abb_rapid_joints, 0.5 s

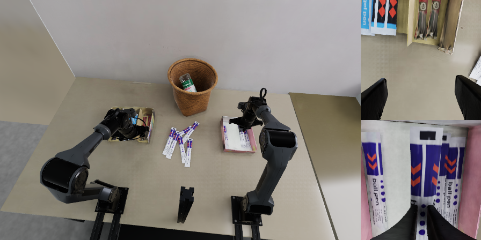R joints 3 117 -82 1 60 -4, 387 -300 83, 0 1 -100, 3 -100 -1, 8. L joints -13 77 -49 -1 55 -23, 256 234 146, 22 -5 -97, 22 -97 10, 69. Camera -153 4 926, 56 2 -83, 8 -100 3
T_ROB_R: MoveAbsJ [2.8,117.5,-81.7,0.7,60.5,-3.6], vmax, fine, tool0;
T_ROB_R: g_MoveTo 8.3;
T_ROB_L: MoveAbsJ [-13.4,76.7,-49.4,-0.8,55.1,-23.0], vmax, fine, tool0;
T_ROB_L: g_MoveTo 69.1;

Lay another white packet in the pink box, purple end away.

T_ROB_R: MoveAbsJ [3.3,124.0,-75.2,0.2,46.9,-4.9], vmax, fine, tool0;
T_ROB_R: g_MoveTo 0.0;
T_ROB_L: g_MoveTo 70.1;
